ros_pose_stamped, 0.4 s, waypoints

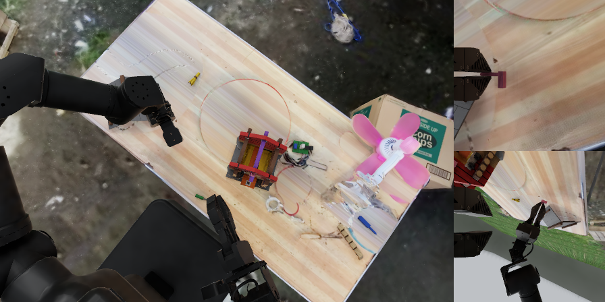R 320 12 260, 46 84 -27, -21 40 89, 23. L 431 336 41, 10 16 -98, -88 47 -1, 5. Camera 342 -12 985, 14 11 -98, 62 -78 0
right_pose: {position: {x: 0.3199, y: 0.0119, z: 0.2596}, orientation: {x: 0.045, y: 0.794, z: 0.547, w: 0.262}}
right_gripper: {position: 0.0234}
left_pose: {position: {x: 0.4309, y: 0.3355, z: 0.0410}, orientation: {x: -0.514, y: 0.853, z: 0.043, w: 0.082}}
left_gripper: {position: 0.0054}

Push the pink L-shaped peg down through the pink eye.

right_pose: {position: {x: 0.3199, y: 0.0119, z: 0.2596}, orientation: {x: 0.044, y: 0.794, z: 0.547, w: 0.262}}
right_gripper: {position: 0.0240}
left_pose: {position: {x: 0.4205, y: 0.3073, z: 0.0914}, orientation: {x: -0.674, y: 0.734, z: -0.052, w: 0.065}}
left_gripper: {position: 0.0000}
